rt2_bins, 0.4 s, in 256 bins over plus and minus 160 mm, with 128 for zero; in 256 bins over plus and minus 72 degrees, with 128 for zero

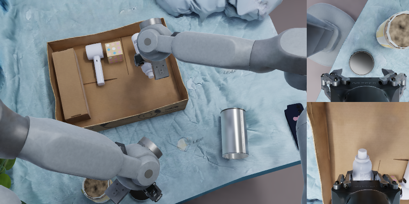R 637 -83 76, 36 2 -93, 0 100 2, 44. L 239 47 74, 0 0 -100, 86 51 0, 101. Camera 93 53 1023, 38 -11 -92, -29 -96 0

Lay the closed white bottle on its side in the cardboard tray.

0 128 127 127 128 128 128 255 128 128 128 128 128 128 0
